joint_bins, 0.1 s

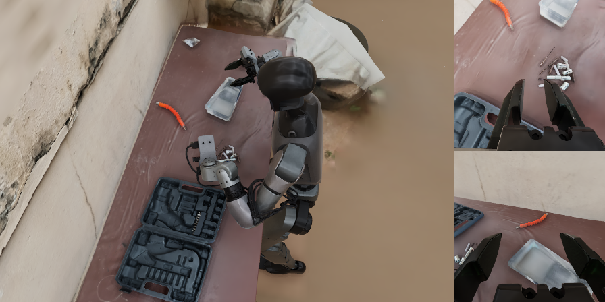R joints -8 -20 -59 -34 5 53 81, 237 -277 185, 87 39 -29, 39 -92 -7, 82. L joints -38 38 -17 -36 -10 72 -56, 254 33 107, 23 -71 -67, -95 -32 2, 26. Camera 73 674 1119, 10 -55 -83, -98 -19 1

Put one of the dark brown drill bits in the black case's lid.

128 128 128 128 128 128 128 255 115 126 114 140 130 123 125 80
